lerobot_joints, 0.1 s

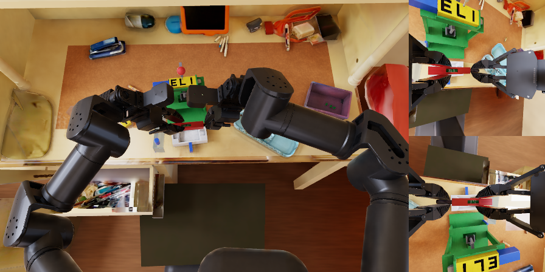R joints -84 -21 81 -92 -23 62 63, 490 34 116, -2 34 -94, 100 7 0, 9. L joints -48 44 -39 -107 4 50 -79, 484 128 124, 4 -60 -80, -100 -7 0, 19. Camera 150 58 974, 33 -1 -94, -2 -100 0
{"right_j1.pos": -84.2, "right_j2.pos": -20.7, "right_j3.pos": 80.6, "right_j4.pos": -92.1, "right_j5.pos": -23.1, "right_j6.pos": 62.5, "right_j7.pos": 63.4, "right_grip.pos": 10, "left_j1.pos": -47.9, "left_j2.pos": 43.9, "left_j3.pos": -38.8, "left_j4.pos": -107.4, "left_j5.pos": 4.0, "left_j6.pos": 49.9, "left_j7.pos": -79.2, "left_grip.pos": 20}

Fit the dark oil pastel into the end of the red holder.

{"right_j1.pos": -84.1, "right_j2.pos": -20.4, "right_j3.pos": 80.4, "right_j4.pos": -91.9, "right_j5.pos": -23.2, "right_j6.pos": 62.5, "right_j7.pos": 63.2, "right_grip.pos": 6, "left_j1.pos": -47.9, "left_j2.pos": 43.9, "left_j3.pos": -38.8, "left_j4.pos": -107.4, "left_j5.pos": 4.0, "left_j6.pos": 49.9, "left_j7.pos": -79.2, "left_grip.pos": 0}
